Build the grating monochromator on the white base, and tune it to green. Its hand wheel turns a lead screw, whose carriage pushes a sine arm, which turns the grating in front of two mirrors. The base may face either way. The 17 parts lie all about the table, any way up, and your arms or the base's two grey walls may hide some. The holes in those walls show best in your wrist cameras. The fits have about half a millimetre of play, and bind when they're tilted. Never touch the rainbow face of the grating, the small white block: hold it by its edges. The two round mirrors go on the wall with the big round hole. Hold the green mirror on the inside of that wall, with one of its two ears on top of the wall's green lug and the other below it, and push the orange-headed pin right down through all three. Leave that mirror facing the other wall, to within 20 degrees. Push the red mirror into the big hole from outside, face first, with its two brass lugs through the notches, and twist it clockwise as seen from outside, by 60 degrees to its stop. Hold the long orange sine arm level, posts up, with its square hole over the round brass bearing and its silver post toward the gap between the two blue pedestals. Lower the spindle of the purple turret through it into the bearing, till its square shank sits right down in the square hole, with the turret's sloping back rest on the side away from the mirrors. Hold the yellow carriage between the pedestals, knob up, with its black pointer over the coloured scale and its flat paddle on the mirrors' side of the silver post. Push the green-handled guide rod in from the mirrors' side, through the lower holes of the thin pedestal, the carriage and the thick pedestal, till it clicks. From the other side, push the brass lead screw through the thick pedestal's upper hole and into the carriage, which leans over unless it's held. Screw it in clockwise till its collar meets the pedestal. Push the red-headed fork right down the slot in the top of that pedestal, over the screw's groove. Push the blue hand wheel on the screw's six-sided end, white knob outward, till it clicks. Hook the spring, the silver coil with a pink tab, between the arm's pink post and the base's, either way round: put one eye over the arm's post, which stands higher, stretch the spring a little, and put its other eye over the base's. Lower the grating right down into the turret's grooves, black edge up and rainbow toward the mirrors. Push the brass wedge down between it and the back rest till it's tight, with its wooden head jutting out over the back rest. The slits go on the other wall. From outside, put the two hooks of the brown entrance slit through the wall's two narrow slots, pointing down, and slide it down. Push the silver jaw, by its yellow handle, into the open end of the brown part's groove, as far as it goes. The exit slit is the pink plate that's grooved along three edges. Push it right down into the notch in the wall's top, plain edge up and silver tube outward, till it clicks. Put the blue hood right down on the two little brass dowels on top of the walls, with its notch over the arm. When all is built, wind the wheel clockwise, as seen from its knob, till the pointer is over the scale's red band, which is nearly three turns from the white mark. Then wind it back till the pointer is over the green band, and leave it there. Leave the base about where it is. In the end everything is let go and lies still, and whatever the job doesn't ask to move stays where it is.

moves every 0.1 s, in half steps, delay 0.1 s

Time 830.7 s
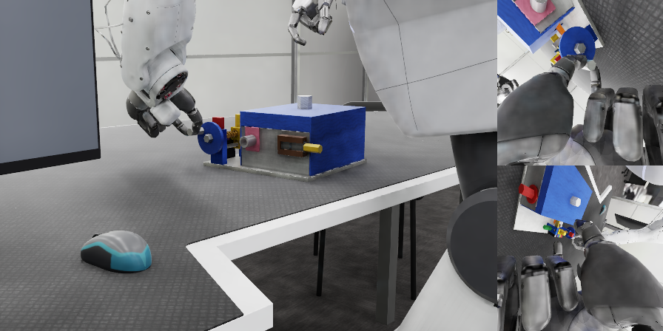C511 R535489600507575434572451452040e626427592 L473537545554575538423526558011e478440462

L510490490
L511492489
L514494489
L514496489
L513500487
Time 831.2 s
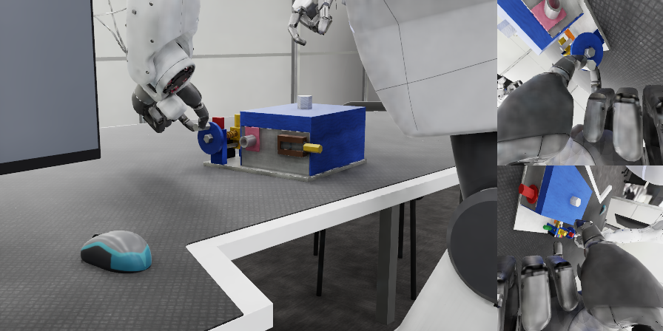C511 R535489600507575434572451452040e626427592 L476535542554576538423526558011e478436460

L513502487e496502484
L513504490
L513508490
L511510492
L510512490
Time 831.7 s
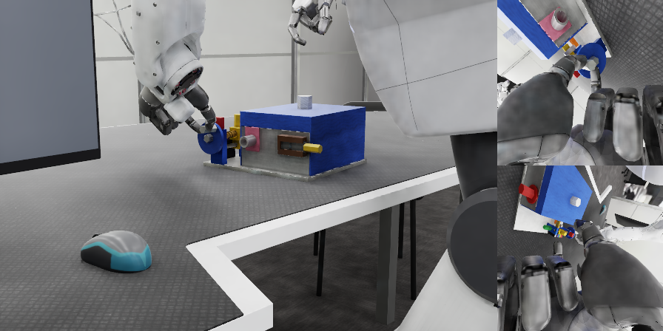C511 R535489600507575434572451452040e626427592 L480536540554576538423526558011e478436457

L509516492
L509518494
L507518496
L503518497
L501518499
